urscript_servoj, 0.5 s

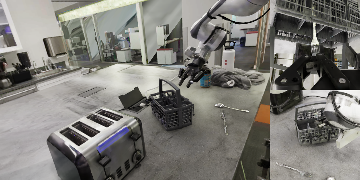R joints -43 40 6 -89 42 98 -137, 580 -226 179, 17 78 -61, -98 19 -2, 44. Camera 229 567 504, 62 -70 -36, -78 -62 -13
servoj([-0.7529, 0.6896, 0.1007, -1.5544, 0.7416, 1.7038, -2.3872])
rq_move(127)

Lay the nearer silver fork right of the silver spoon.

servoj([-0.7661, 0.6923, 0.1458, -1.5952, 0.8500, 1.7769, -2.4531])
